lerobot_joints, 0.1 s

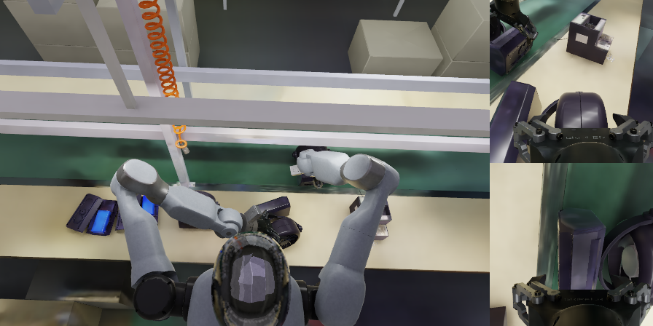R joints 43 71 -128 81 46 -33 -27, 605 -337 97, 33 -35 -88, 94 17 28, 101. L joints 155 63 -81 -119 -100 1 -20, 323 -152 146, 19 -74 -65, -91 -38 16, 101. Camera -86 19 1341, 51 0 -86, 3 -100 2
{"right_j1.pos": 43.1, "right_j2.pos": 71.1, "right_j3.pos": -127.7, "right_j4.pos": 80.8, "right_j5.pos": 45.7, "right_j6.pos": -32.6, "right_j7.pos": -26.7, "right_grip.pos": 99, "left_j1.pos": 154.6, "left_j2.pos": 63.1, "left_j3.pos": -80.9, "left_j4.pos": -119.2, "left_j5.pos": -99.5, "left_j6.pos": 0.5, "left_j7.pos": -19.7, "left_grip.pos": 100}

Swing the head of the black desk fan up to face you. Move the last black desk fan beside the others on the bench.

{"right_j1.pos": 42.8, "right_j2.pos": 73.0, "right_j3.pos": -130.3, "right_j4.pos": 79.8, "right_j5.pos": 48.6, "right_j6.pos": -30.8, "right_j7.pos": -25.1, "right_grip.pos": 100, "left_j1.pos": 153.8, "left_j2.pos": 64.9, "left_j3.pos": -79.6, "left_j4.pos": -118.3, "left_j5.pos": -100.3, "left_j6.pos": -0.9, "left_j7.pos": -19.7, "left_grip.pos": 100}
